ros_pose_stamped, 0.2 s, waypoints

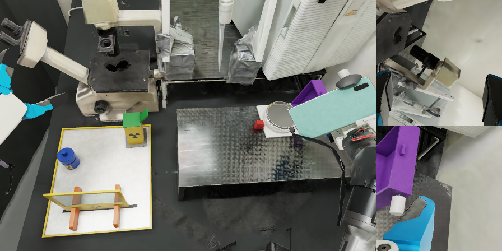R 304 -454 297, 67 -41 -62, -2 -84 53, 54. L 453 265 382, 92 -36 -16, 32 44 84, 125. Camera -3 10 856, 50 -12 -86, -14 -99 6
right_pose: {position: {x: 0.3044, y: -0.4540, z: 0.2971}, orientation: {x: 0.895, y: 0.089, z: 0.349, w: 0.264}}
right_gripper: {position: 0.0545}
left_pose: {position: {x: 0.4534, y: 0.2646, z: 0.3818}, orientation: {x: 0.486, y: 0.587, z: 0.205, w: 0.614}}
left_gripper: {position: 0.1249}

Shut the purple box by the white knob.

right_pose: {position: {x: 0.3056, y: -0.4559, z: 0.2931}, orientation: {x: 0.897, y: 0.088, z: 0.345, w: 0.263}}
right_gripper: {position: 0.0455}
left_pose: {position: {x: 0.4536, y: 0.2643, z: 0.3817}, orientation: {x: 0.487, y: 0.587, z: 0.203, w: 0.614}}
left_gripper: {position: 0.1254}
